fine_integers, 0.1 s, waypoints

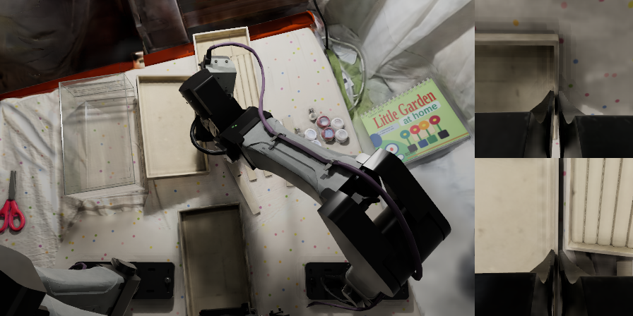R 319 79 42, 52 33 -79, 15 -94 -30, 4. L -72 31 21, 7 -30 -95, -99 -14 -3, 4. Camera 67 5 771, 24 0 -97, 0 -100 0
31865,7860,4167,-26874,-872,-7944,405,-7232,3109,2078,22101,-19332,3736,414

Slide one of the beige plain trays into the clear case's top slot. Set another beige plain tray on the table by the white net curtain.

32049,7919,4820,-26708,-755,-8120,0,-7309,3184,2046,22095,-19168,3693,0
